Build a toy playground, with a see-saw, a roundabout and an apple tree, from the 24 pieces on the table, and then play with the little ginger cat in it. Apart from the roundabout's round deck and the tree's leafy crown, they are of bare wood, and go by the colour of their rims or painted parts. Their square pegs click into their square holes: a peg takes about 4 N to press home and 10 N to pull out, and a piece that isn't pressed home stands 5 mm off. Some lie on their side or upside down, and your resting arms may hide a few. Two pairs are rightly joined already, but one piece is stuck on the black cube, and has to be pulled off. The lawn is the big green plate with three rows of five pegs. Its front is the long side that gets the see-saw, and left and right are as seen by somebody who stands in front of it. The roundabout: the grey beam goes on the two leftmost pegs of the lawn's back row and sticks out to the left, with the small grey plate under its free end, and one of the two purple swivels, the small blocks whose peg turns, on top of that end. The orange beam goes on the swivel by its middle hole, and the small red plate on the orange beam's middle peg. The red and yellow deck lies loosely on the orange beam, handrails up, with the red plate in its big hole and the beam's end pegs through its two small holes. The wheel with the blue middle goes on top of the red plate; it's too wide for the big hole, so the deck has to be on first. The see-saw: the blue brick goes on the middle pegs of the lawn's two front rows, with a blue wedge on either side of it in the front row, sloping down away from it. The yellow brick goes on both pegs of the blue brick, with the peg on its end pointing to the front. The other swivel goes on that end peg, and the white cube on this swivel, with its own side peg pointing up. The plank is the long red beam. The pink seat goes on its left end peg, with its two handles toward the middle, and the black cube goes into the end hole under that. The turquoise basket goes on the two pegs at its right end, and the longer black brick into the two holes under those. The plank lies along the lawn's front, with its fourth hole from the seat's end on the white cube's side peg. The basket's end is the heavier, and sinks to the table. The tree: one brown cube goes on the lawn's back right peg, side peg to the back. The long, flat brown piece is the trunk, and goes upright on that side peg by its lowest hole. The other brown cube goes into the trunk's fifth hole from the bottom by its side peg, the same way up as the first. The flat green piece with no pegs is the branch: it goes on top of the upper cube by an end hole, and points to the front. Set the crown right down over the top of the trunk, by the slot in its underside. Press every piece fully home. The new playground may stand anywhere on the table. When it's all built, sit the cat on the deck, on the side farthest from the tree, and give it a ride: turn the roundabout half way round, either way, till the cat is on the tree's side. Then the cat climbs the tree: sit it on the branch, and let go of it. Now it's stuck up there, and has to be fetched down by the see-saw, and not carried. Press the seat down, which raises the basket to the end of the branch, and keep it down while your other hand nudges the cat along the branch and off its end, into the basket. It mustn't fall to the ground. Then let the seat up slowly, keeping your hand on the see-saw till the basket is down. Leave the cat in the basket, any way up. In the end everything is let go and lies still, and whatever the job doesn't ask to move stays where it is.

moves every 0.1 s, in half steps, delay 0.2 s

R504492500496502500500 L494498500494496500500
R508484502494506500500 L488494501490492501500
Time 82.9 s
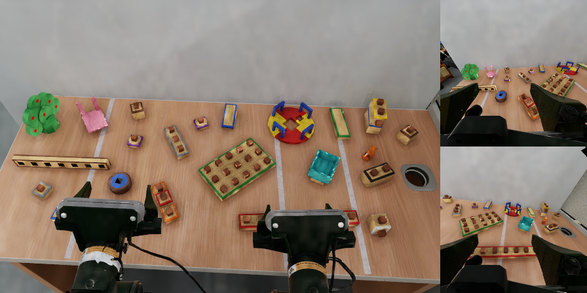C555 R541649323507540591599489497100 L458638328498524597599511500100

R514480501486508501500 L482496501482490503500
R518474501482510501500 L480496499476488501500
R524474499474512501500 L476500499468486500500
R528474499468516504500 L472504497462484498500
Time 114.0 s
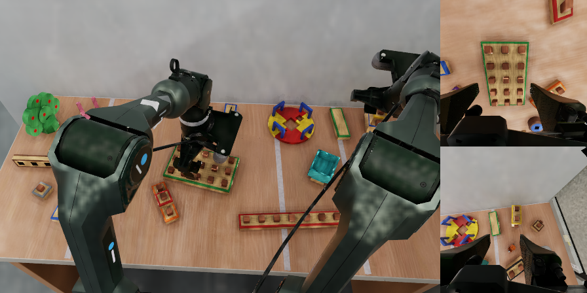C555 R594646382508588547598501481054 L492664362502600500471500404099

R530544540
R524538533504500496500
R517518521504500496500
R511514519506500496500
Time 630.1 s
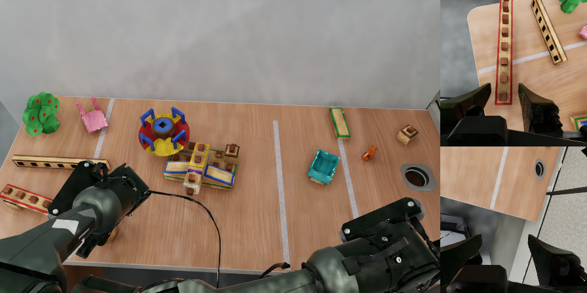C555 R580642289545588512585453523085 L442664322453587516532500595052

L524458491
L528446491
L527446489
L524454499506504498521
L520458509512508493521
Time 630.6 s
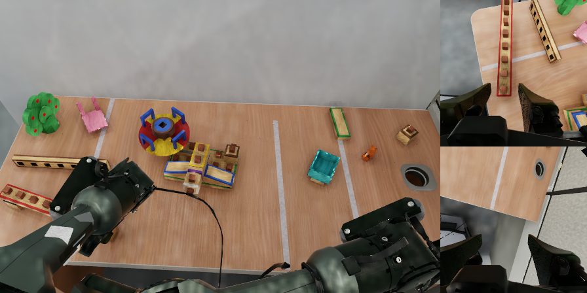C555 R580642289545588512585453523085 L445658321453587515531500595052

L526452529513516489511
L530444546513522487500
L532436566505528490500
L530434581499532490500
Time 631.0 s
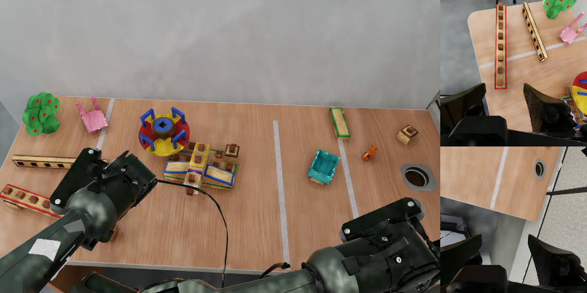C555 R580642289545588512585453523085 L450651325459588523538493592073

L521446587494532492500
L514460585490532495500
L508472572492526496500
L502478574492526496500
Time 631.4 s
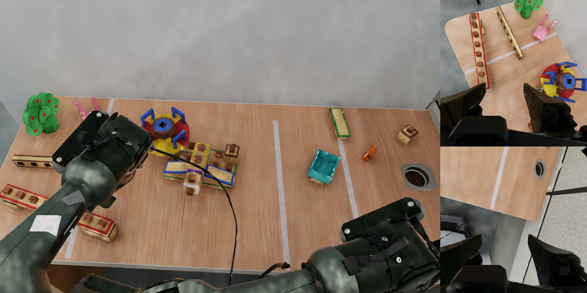C555 R580642289545588512585453523085 L453643338468591526552494585073

L494484582494526496500
L492488583494526496500
L486494585494524496500
L480500585494524498500
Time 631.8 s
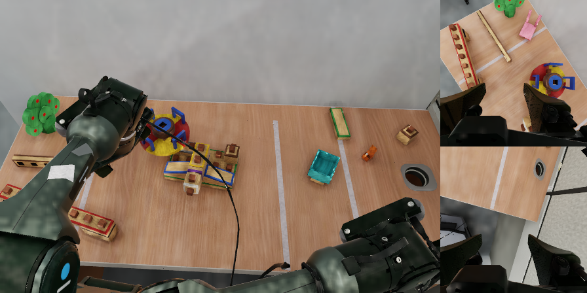C555 R580642289545588512585453523085 L452641350473593525563497578073

L474502585494524498500
L470508584496524498500
L464512582498524496500
L471512564500518496500
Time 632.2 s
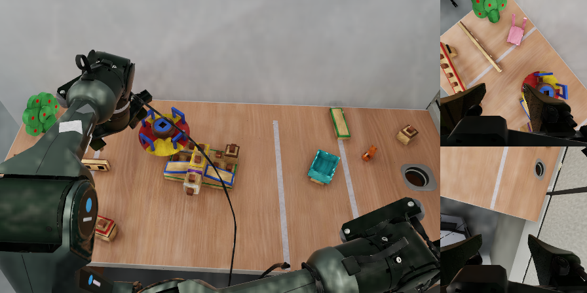C555 R580642289545588512585453523085 L448642363478595522572501570073

L467516562500518498500
L463520562500516498500
L455528566500518498500
L451532567502518498500
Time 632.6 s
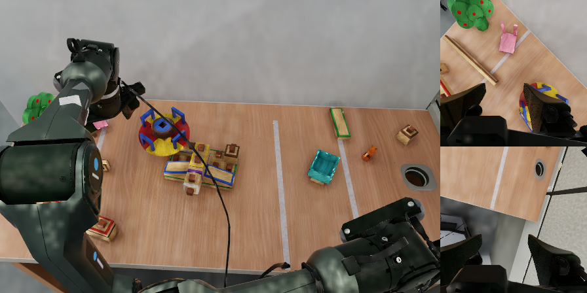C555 R580642289545588512585453523085 L442647373481596521578502562073

L453534563502518498500
L455534554504516498500
L460532546504514498500
L466526538504510500500
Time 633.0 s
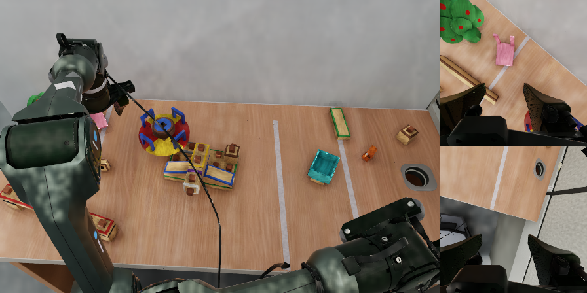C555 R580642289545588512585453523085 L434654382485597520583501555073

L472520534504508500500
L479512527506506500500
L485508523506506500500
L489506521506504500500
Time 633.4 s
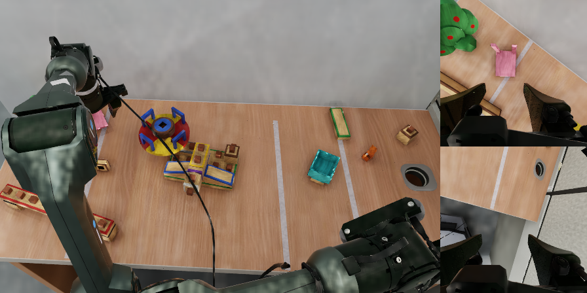C555 R580642289545588512585453523085 L429660386487597520586501551073

L491504518506502500500
L491504518506502502500
L491504517506502502500
L491504517506502502500
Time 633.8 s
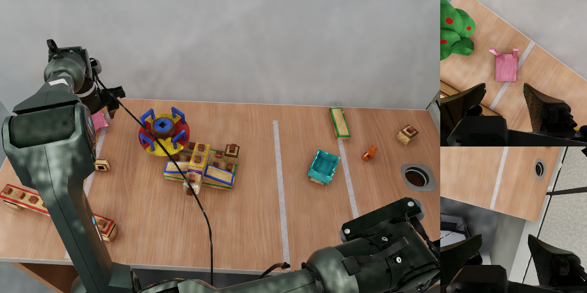C555 R580642289545588512585453523085 L427663387488597520587500550073

L491502517
L495496514
L497490512
L499488510
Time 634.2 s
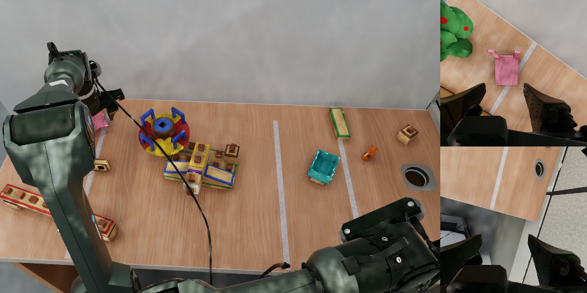C555 R580642289545588512585453523085 L426666388488597520587500549073

L499488510
L499488510
L498488508
L500490506
L500494504
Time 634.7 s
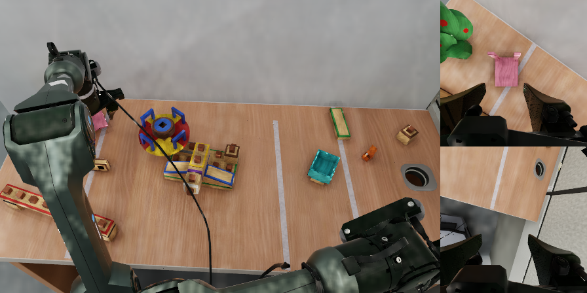C555 R580642289545588512585453523085 L426665389488597522587500549073

L500494502
L500496502
hold
hold
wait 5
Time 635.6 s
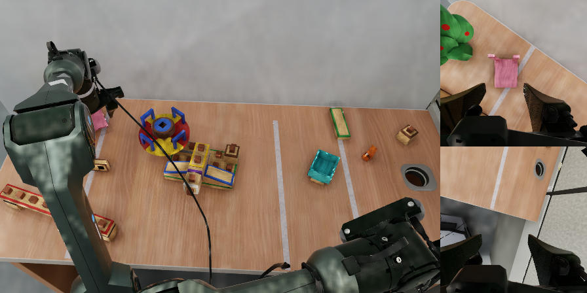C555 R580642289545588512585453523085 L426664390488597523587500549073

L498514502
L496526506
L496532506
L496540504
L496542500
L496540498
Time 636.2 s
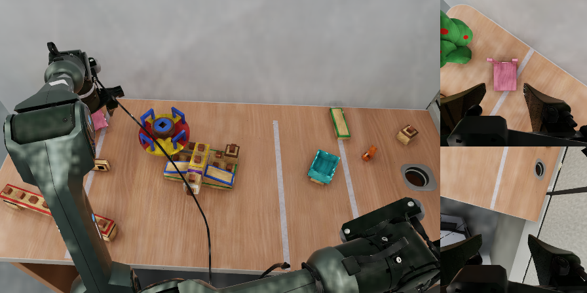C555 R580642289545588512585453523085 L425666392487596525587499549073

L498536496
L498532494
L498532494
L498534494
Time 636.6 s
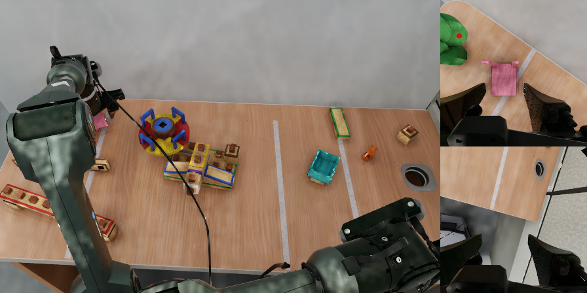C555 R580642289545588512585453523085 L425669393487596525587499549073

L498532494
L500528492
L499522490
L499520490496500500460
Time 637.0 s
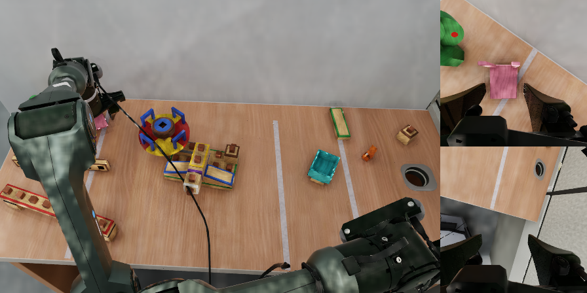C555 R580642289545588512585453523085 L425671393487596525587499549073

L499520490494500500460
L499518490494500500460
L500516492494500498460
L500516492496500498460
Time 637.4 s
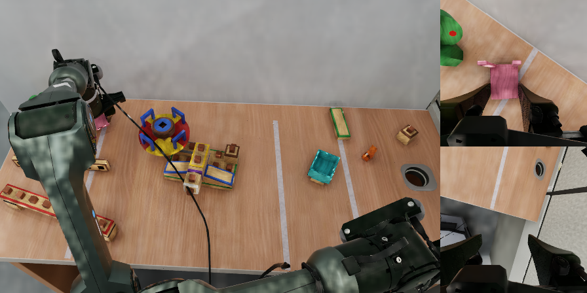C555 R580642289545588512585453523085 L425672393487596525587499549051

L500514492496500498460
L500514492
L500514492
L500512492
L500512494
L500512494
L500510494
L500510494
L500510494
L500510494
L500510494
L500510494
L500510494
L500510494
L500510494
L502488492
L501468490496502500490
L505442480496510500490
L506416470500518500490
L514392457506530502490
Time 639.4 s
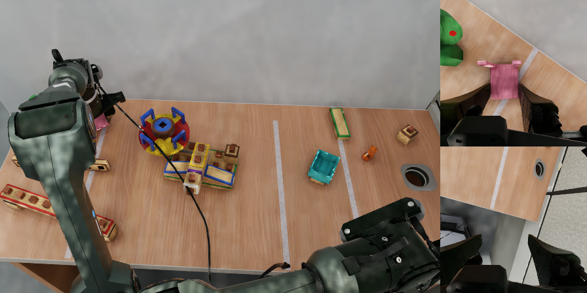C555 R580642289545588512585453523085 L424671392488597523588500547051

L520376457514538505490
L524378455520544507490
L527386448522546509490
L531404442523548511490
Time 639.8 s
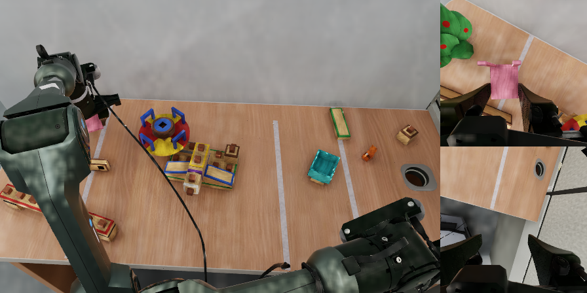C555 R580642289545588512585453523085 L426659382492597524595500531051

L533414440523548511490
L533428440523550513490
L533438440523548515490
L533454440523548515490
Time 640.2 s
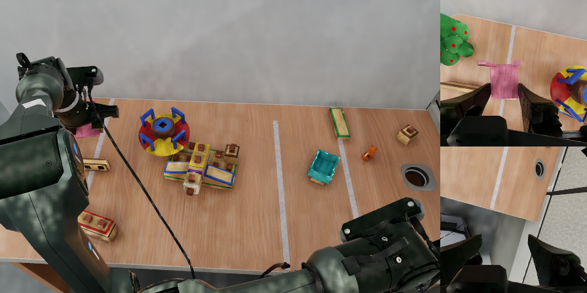C555 R580642289545588512585453523085 L431651370497595530600501505051

L533466440523548515490
L533482442519548515490
L533494444517546515490
L522490467515532511490
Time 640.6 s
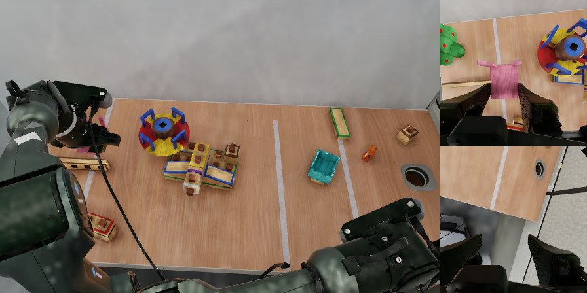C555 R580642289545588512585453523085 L436650357502594535597506478051

L521500473513528509490
L521510471510526507490
L517506479508522508490
L515518479504520504490
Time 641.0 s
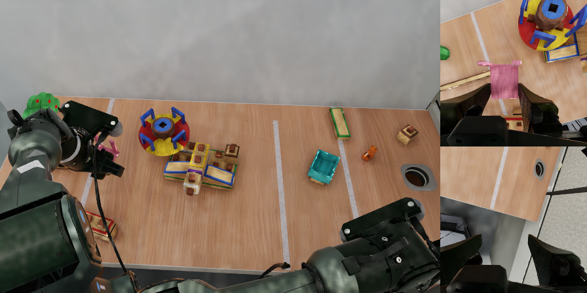C555 R580642289545588512585453523085 L440655348506594534592508461051

L513524483500516500490
L513526485498514500490
L511528489496512498490
L508524496496508496490
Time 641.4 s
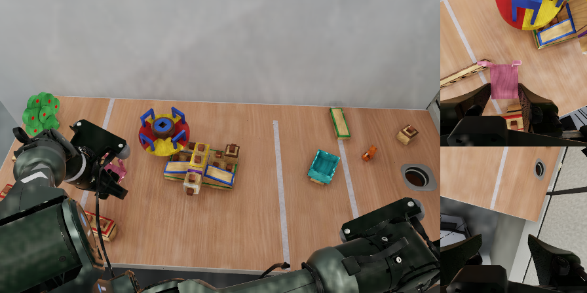C555 R580642289545588512585453523085 L443663342511595529587505451051

L506520502496506496490
L504512506498504498490
L501506510
L499502512
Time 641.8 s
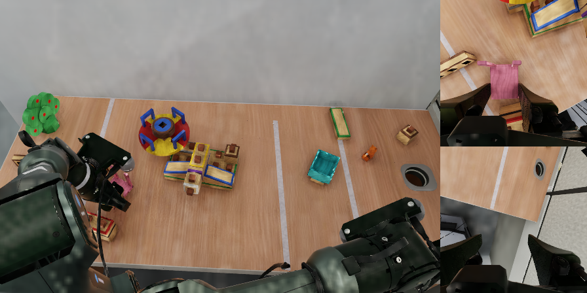C555 R580642289545588512585453523085 L445669339515597521585498447051

L499502514506500502490
L499500516506500502490
L499498516506500502490
L499502516506498502490
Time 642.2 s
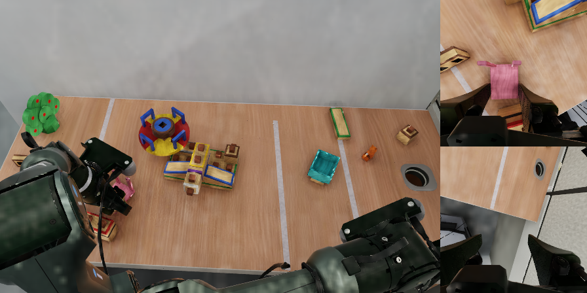C555 R580642289545588512585453523085 L445671338516597520585497447051

L497508516506498502490
L497508516506498502490
L497504514506498504490
L497502516506498504490
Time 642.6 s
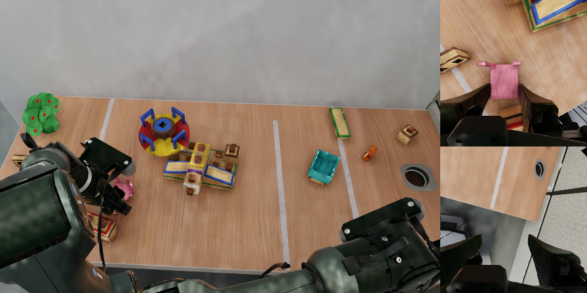C555 R580642289545588512585453523085 L445671338516596521585497447051

L497502516506498504490
L497502516506498504490
L497502516506498504490
L497502516506498504490
L497502516506498504490
L497502516506498504490
L497502516506498504490
L497502516506498504490
L497502516506498504490
L497502516506498504490
L499502510506498504490
L500502502506498504490
L500502504506498504523
L500504504504498504523
L500506504502500502519
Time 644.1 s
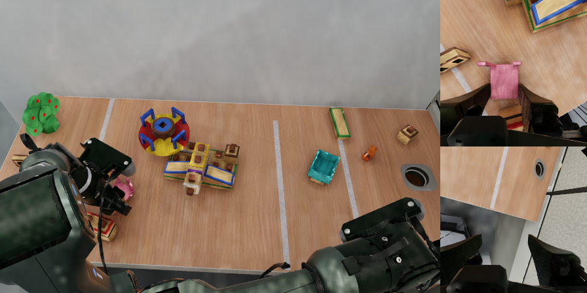C555 R580642289545588512585453523085 L445672338516596522585498447054

L499490514506500504500
L497484516508500504500
L497484518508500504500
L499486516508502504500
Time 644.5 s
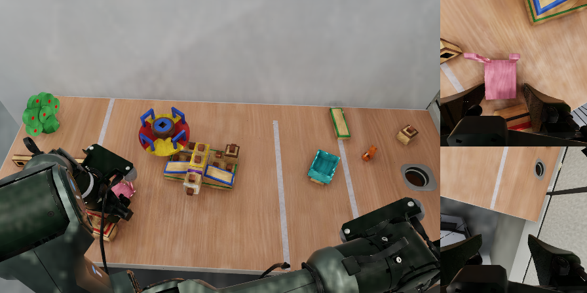C555 R580642289545588512585453523085 L445675336516597519585496448073

L499486514506500504500
L499488512
L496470502
L492452492
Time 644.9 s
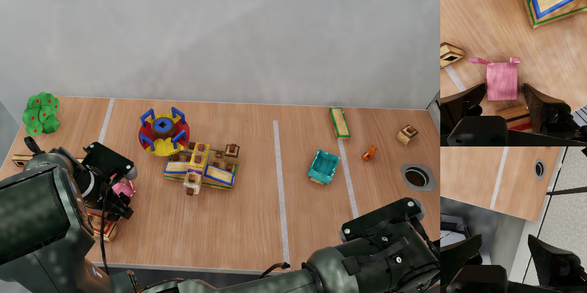C555 R580642289545588512585453523085 L445673338515596522585498447073

L491446484
L495450476
L499470482490502501500
L501486488488502503500
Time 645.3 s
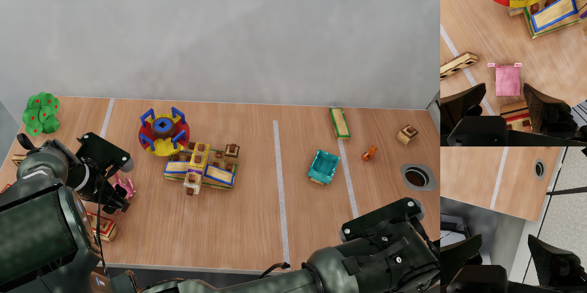C555 R580642289545588512585453523085 L444665338514596525585502448073

L504498498480500507500
L510504501475502511500
L508506500476500509500
L506508498476500509500
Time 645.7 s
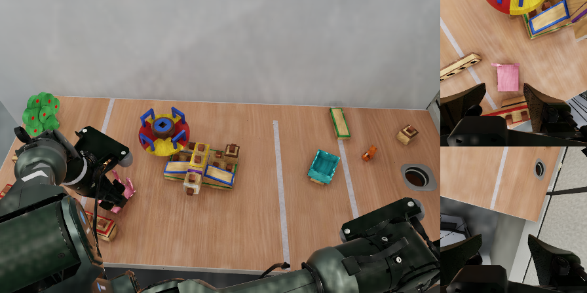C555 R580642289545588512585453523085 L445662339510598519585502447073

L506510498476500509500
L506510500475500511500
L504510498477500511500
L504508498476500509500
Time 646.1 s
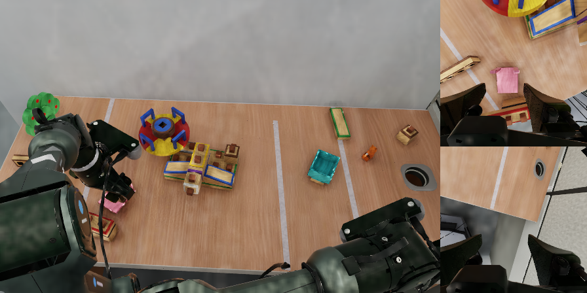C555 R580642289545588512585453523085 L446663341505599510585501447073

L502508494482500507500
L499506490488500505500
L497506488492500502500
L495506490492500500500
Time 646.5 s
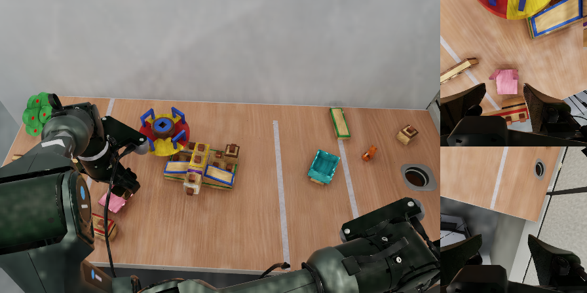C555 R580642289545588512585453523085 L447663342501600503585501447073

L495506490492500500500
L495506490492500500500
L497506490
L498504494
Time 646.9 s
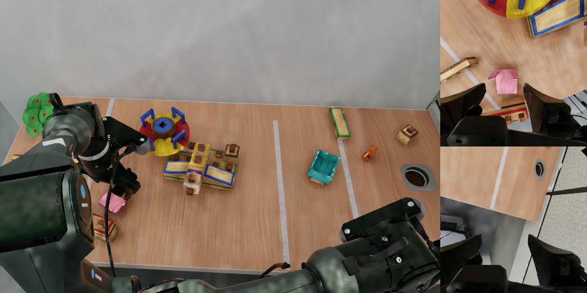C555 R580642289545588512585453523085 L447663341501600501585500447073

L498502496
hold
hold
hold
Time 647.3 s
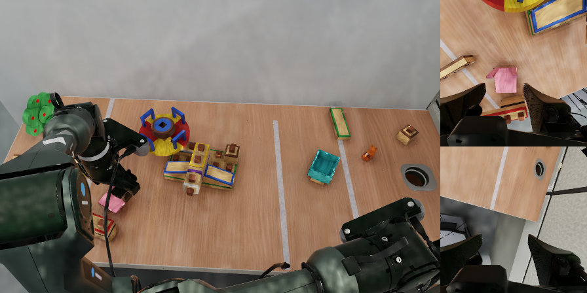C555 R580642289545588512585453523085 L447663341501600500585499447073

L498516500500498502500
L498530500
L498532500502496502500
L498532502
L498528504
L498526504
